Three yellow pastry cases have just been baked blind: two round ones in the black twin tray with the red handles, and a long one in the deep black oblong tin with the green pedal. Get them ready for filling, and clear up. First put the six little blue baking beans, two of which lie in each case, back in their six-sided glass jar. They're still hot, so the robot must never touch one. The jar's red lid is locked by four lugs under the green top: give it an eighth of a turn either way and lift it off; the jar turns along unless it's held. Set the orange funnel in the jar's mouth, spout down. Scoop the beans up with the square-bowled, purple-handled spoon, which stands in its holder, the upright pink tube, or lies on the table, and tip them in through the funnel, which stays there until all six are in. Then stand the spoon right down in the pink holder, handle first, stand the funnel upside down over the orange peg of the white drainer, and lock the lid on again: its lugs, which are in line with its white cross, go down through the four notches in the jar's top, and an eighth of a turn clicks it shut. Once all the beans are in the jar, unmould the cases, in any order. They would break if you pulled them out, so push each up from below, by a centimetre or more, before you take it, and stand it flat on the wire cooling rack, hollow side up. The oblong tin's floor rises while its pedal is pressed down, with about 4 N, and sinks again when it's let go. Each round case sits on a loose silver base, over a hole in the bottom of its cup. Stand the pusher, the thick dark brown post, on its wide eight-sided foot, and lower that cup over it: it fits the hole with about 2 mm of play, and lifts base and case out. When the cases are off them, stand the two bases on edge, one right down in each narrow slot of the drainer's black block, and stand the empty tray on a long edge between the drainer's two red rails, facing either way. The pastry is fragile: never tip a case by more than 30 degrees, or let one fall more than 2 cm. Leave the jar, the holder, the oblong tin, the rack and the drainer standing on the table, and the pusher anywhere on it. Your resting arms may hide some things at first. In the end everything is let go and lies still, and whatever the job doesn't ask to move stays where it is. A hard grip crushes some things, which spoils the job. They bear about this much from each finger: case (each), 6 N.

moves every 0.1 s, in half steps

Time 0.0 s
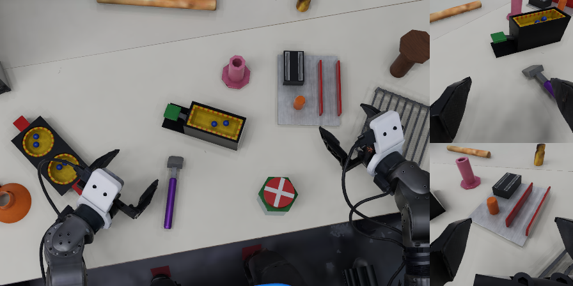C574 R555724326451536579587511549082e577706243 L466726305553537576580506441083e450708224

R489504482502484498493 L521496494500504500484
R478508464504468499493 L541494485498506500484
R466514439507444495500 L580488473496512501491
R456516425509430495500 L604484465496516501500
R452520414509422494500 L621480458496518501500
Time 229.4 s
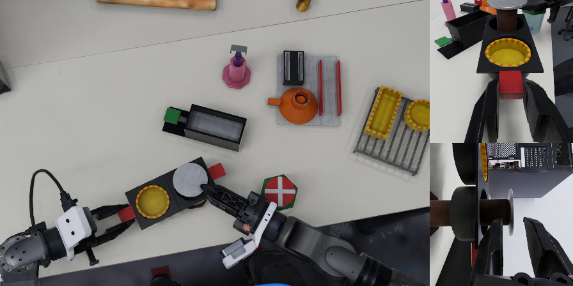C574 R494712294413500549501400501018e575708246 L465722285585533540542502409022e438695222

hold
hold
hold
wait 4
R500498502502500500483
R500498500502500500483
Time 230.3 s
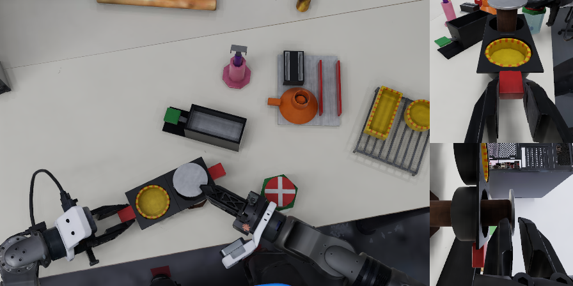C574 R494712294413500549501400501005e575708246 L465722285585533540542502409022e438695222

R500498500500500500494
hold
hold
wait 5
R502488500
R500474500
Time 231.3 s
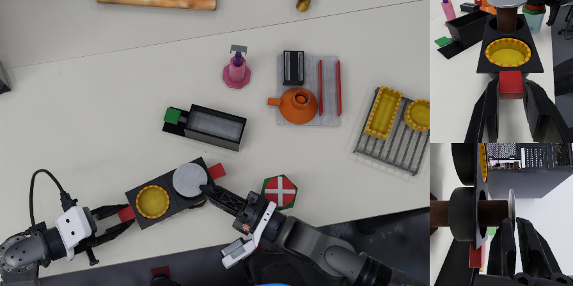C574 R494711294413500549501400501003e575708246 L465722285585533540542502409022e438695222

R508466510493506507498
R517468519485512514498
R534476540471522527498
R545482555459530537498
R555490567450536544498
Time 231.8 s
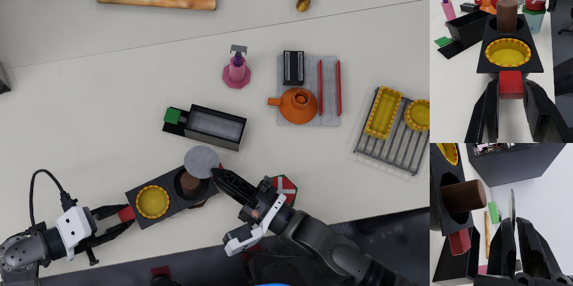C574 R500705301421496561518403518003e574708244 L465722285585533540542502409022e438695222

R559496569447540546498
R561502572447540548498
R561508572447540546498
R561514570447538546498
R561518570445538545498
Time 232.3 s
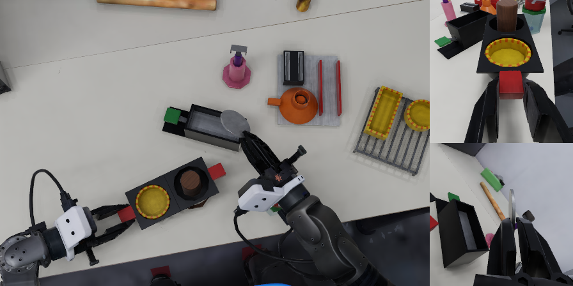C574 R513707316444501583557428540003e567712241 L465722285585533540542502409022e438695222

R559516567447538546498
R559518567447538546498
R560522565445538545498
R560524565445538545498
R560528563443538545498
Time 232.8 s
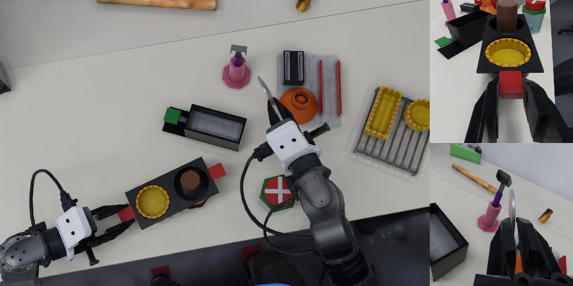C574 R526710331466519592587470538003e556715248 L465722285585533540542502409022e438695222

R560532563443538545498
R560542561441538545498
R559546559441538545498
R557552559441536545498
R553558558441536547498
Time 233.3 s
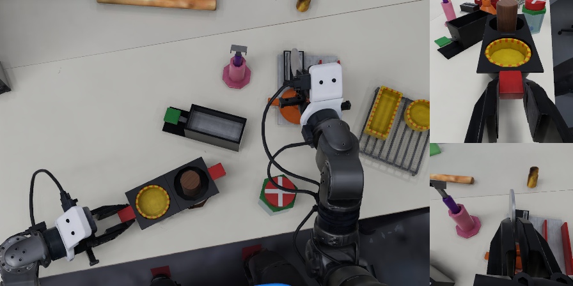C574 R539716345482546587598513513003e545710266 L465722285585533540542502409022e438695222

R543556546450530540498
R532548536460524534498
R515528519476512518498
R500510510489502506498
R491498505
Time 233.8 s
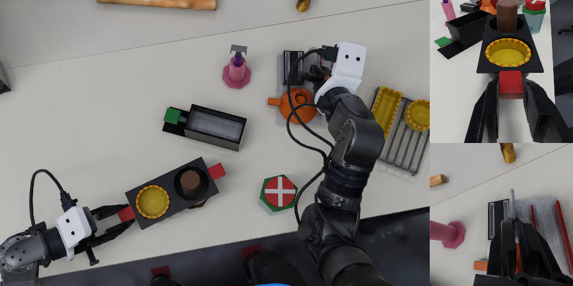C574 R546724349486563577595531492002e543703276 L465722285585533540542502409022e438695222

R488490508
R488488508
R486486508504496499498
R489488506
R495490505
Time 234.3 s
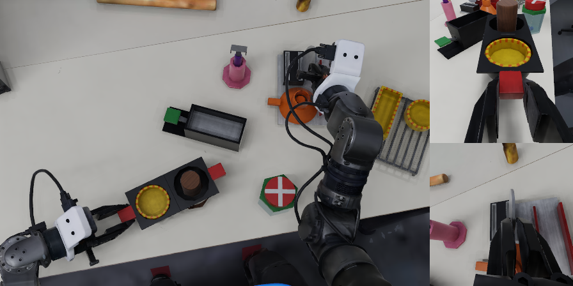C574 R545724350485562577595531494003e543702276 L465722285585533540542502409022e438695222

R495492503
R498496502
hold
hold
hold
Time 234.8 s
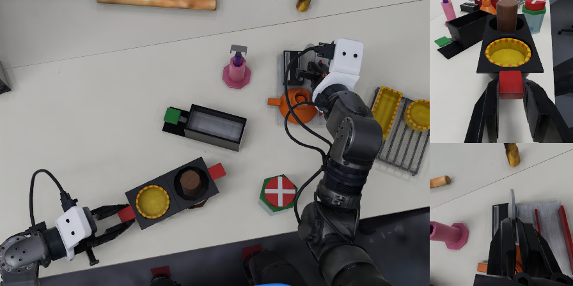C574 R544723350485561577595531494003e543702276 L465722285585533540542502409022e438695222

hold
R498506500
R496512499
R498516500
R500522498
R504518499498500498498
R507516497499500496498
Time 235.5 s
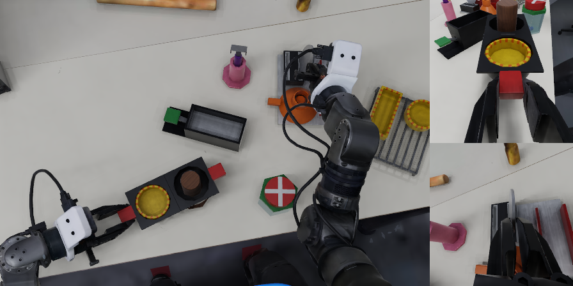C574 R544725351485561578595530495003e543703275 L465722285585533540542502409022e438695222

R500512498498500486498
R496512499496500475498
R492512499496500467498
R490510498496500465498
R492510499497502469498
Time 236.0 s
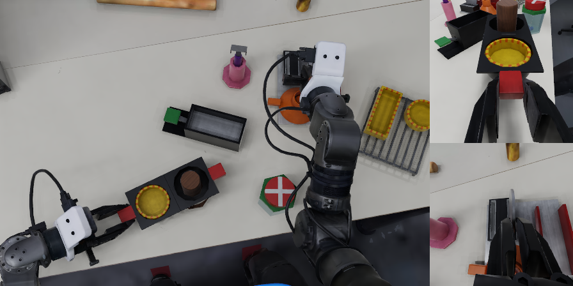C574 R542727350495564577599513495003e541703275 L465722285585533540542502409022e438695222

R492512501499502471498
R494514501498502475498
R498510500499500484498
R500506498499500492498
hold
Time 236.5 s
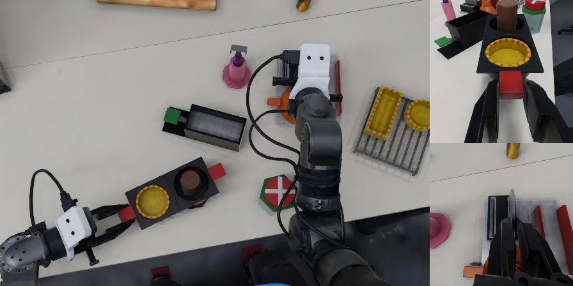C574 R541728351503564577600501495003e539704274 L465722285585533540542502409022e438695222

hold
R504502499
R502502498
R502504498
R504502499
hold
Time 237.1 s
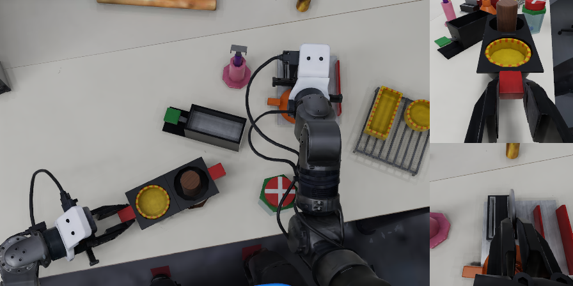C574 R541728350504564577600501495003e539704274 L465722285585533540542502409022e438695222

hold
hold
R502502500498500500515
R502500500498500500515
R500502500498500500511
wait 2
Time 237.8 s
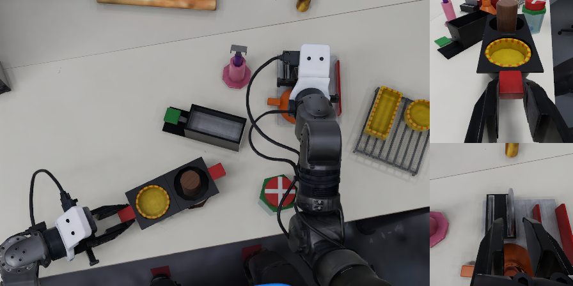C574 R541729350504564576600500495016e539704274 L465722285585533540542502409022e438695222

hold
hold
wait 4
R499484484 L500488500
R498470467 L500474500
R496454455 L500464500
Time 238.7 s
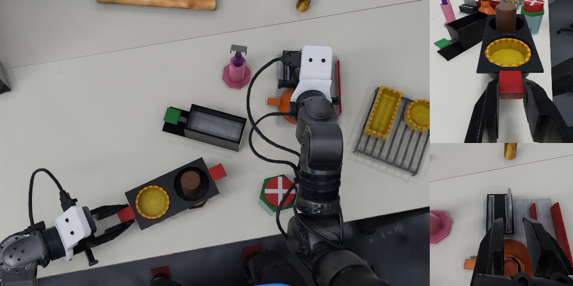C574 R542725348504564577600500494016e539704273 L465720284585534540541502409022e437693222

R494450452 L500460500
R496468467 L500460500
R497490481 L500460502
R495500493 L502460502
R494502497 L502460502
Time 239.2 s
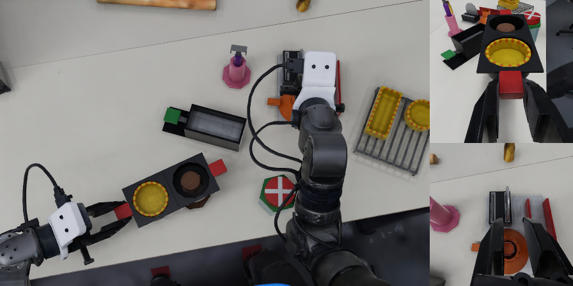C574 R541719343505564577600500494016e538704273 L465713284585534540541502409022e435688221

R496504497 L500460500
R496502497 L500458502
R496502497 L513464508496498497490
L526468517493498495490
L551484531481500491490
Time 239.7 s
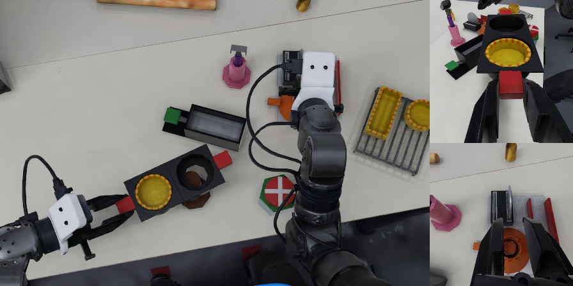C574 R541719343504564577600500495016e538704273 L468705287586533539542499409022e433684222

L570498541472500487490
L571510537470500487490
L560518527470498489490
L532516514481498495490
L513510504490500496490
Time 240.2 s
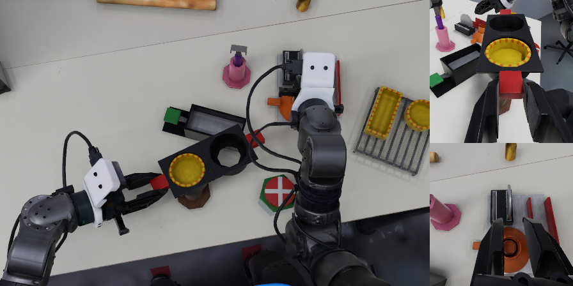C574 R541720343504564576600500495016e538704273 L480705293588532534541482411022e434687232

L502506500
hold
hold
hold
hold
L500502500
